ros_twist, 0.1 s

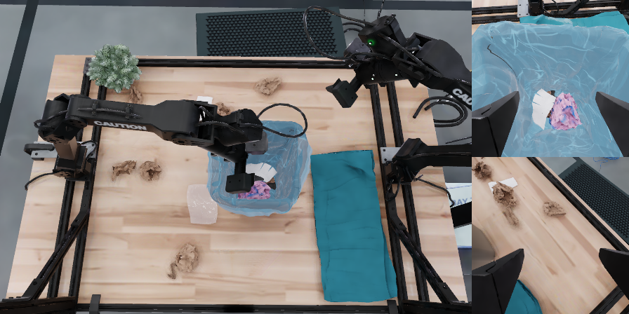R 176 -246 249, 35 45 -82, 78 -62 0, 79. L -39 -47 235, -4 -63 -77, -100 7 0, 79. Camera -298 11 1019, 32 0 -95, 1 -100 1

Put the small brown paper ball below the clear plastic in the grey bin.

right_twist: {linear: {x: 0.000, y: 0.000, z: 0.000}, angular: {x: 0.00, y: 0.00, z: 0.00}}
right_gripper: {position: 0.079}
left_twist: {linear: {x: 0.000, y: 0.000, z: 0.000}, angular: {x: 0.00, y: 0.00, z: 0.00}}
left_gripper: {position: 0.080}
